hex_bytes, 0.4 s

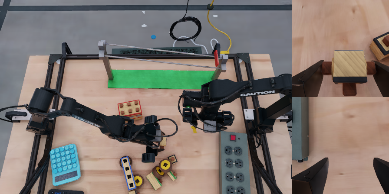R 215 921 281, -2 97 -25, -100 0 8, 56. L 52 967 232, 70 71 0, -7 7 -100, 58. Camera 1023, -1 91 41, 100 1 0

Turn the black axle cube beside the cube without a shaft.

6C16F566F7A380E97D4BB8207A68138807B3A53CB3
